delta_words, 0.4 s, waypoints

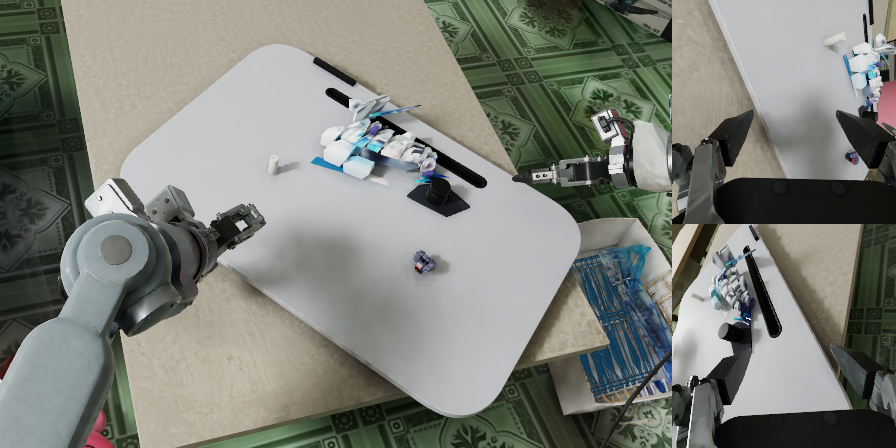R 421 811 690, -70 66 29, 69 50 52, 84. L 7 803 525, 36 72 60, 64 -65 40, 84. Camera 873, 13 81 57, 99 -16 0

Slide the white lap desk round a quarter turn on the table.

R left 5 down 25 near 15 tipaway 0 close 1 L right 6 down 24 away 10 tipleft 1 close 1
